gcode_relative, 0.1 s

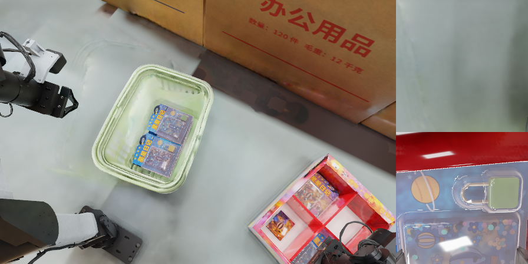R 206 -306 72, -7 5 -100, -94 32 9, 66. L 229 421 237, 32 5 -94, 18 -98 1, 82. Camera 147 -5 783, 30 16 -94, 48 -87 0

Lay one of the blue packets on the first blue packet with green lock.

T1 G91 G1 X0.9 Y0.6 Z-2.8 A-0.9 B1.0 C0.2 S54.9
T2 G91 G1 X0.0 Y0.0 Z0.0 A0.0 B0.0 C0.0 S82.6
